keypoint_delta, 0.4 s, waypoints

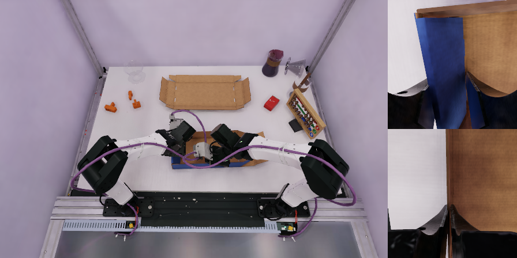R 65 917 347, -56 83 1, -3 -3 100, 3. L -99 945 418, -1 87 49, 100 4 -4, 36. Camera 966, -2 87 49, 100 2 0

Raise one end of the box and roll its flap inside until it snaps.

R498500503498498507499498498 L499502510479486522514488516
